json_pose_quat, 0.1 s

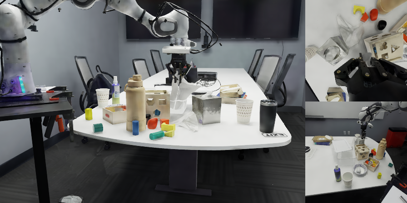R 742 -181 211, -1 3 -100, -71 70 3, 22. Camera 21 -1433 403, 41 89 -20, 91 -42 -1
{"arm": {"position": [0.742, -0.181, 0.211], "rotation": [0.001, -0.387, 0.922, 0.014], "gripper": 0.022}}

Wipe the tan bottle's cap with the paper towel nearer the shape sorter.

{"arm": {"position": [0.720, -0.207, 0.181], "rotation": [-0.001, -0.403, 0.915, 0.001], "gripper": 0.000}}
